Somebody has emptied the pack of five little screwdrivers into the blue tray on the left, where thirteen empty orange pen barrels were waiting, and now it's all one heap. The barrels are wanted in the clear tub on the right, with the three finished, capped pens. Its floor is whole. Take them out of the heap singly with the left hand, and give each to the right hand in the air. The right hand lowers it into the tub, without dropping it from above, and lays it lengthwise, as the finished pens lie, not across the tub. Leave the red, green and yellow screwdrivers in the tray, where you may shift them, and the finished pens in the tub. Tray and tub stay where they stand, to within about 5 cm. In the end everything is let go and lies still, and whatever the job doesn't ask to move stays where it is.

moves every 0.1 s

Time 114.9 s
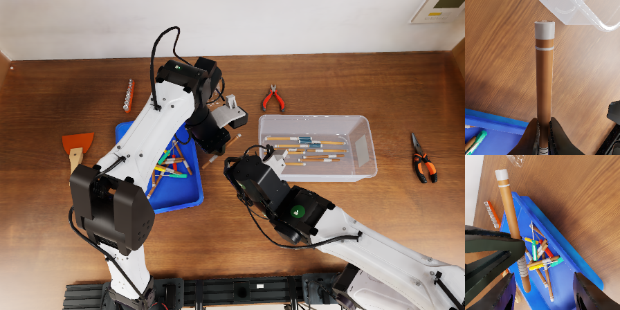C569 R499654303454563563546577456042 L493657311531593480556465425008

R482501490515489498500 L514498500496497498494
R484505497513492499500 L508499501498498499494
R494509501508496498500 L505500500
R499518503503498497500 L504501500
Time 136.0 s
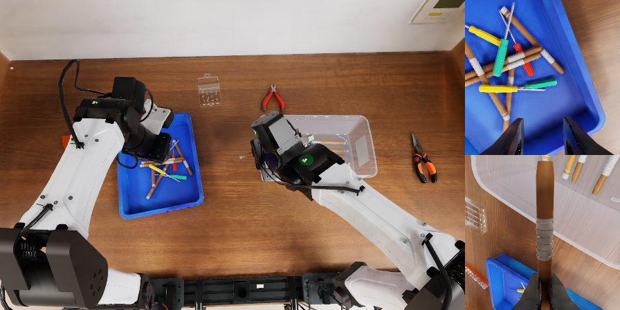C569 R520660314477585548524553418007 L455661312518598509596484475029

R527505505480513503494 L461524515493473510500
R526504505481513503494 L463523514494474510500
R523503505483512502494 L467519515496477509500
R516503503487509502494 L473513514498482508500
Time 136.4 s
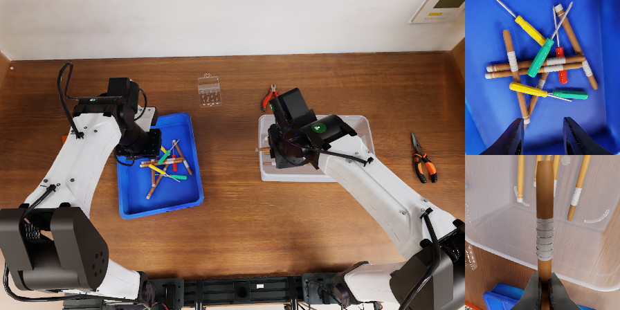C569 R529661316484592534512536408007 L448667315510599507599491496029

R513503502489507503494 L478509512498486506500
R512503500489506502494 L483506511499490505500
R511503500490506502494 L486504511499492504500
R508503500492505502494 L487503511500493504500
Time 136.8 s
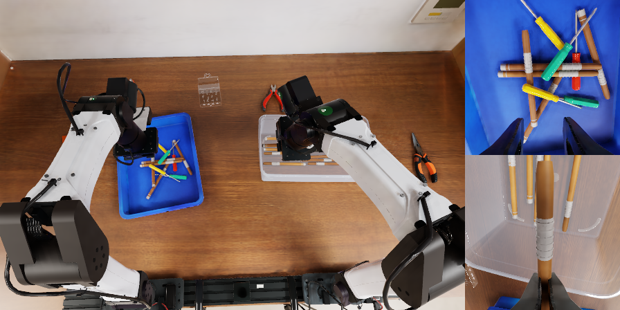C569 R534661317486596526504527404007 L444669316505600506600494506029

R507503498493504502494 L488504510500494503500
R505503498494503502494 L488504509500495503500
R505503498494504502494 L489504509499496503500
R506503497493504502494 L490504508499496502500
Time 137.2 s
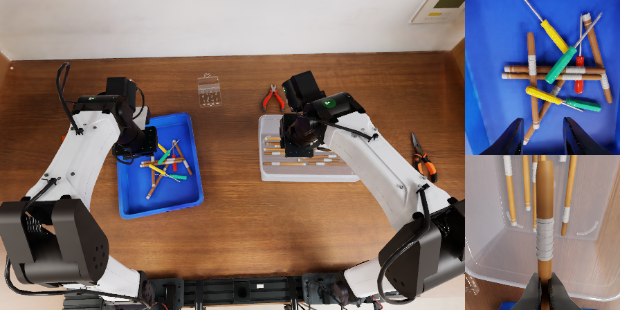C569 R537661318487597522500522402007 L443669317504600507600496508029

R507503497493504501494 L491503508499497502500
R504503497495503501494 L491503508499497502500
R501503497496501502494 L492503508500497502500
R500503496497501502494 L493503505499498502500
